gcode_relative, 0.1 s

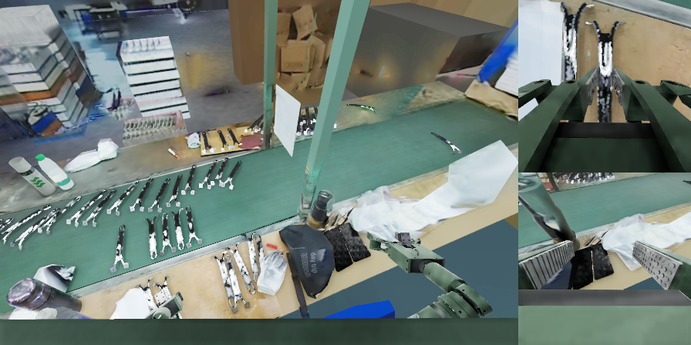R 491 -426 215, 75 -1 -66, -2 -100 0, 85. L 327 328 25, 35 27 -89, 61 -79 0, 26. Base. Camera 114 1 938, 68 0 -73, 0 -100 0

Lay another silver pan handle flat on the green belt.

T2 G91 G1 X0.0 Y-0.1 Z7.0 A0.0 B0.0 C0.0 S0.0
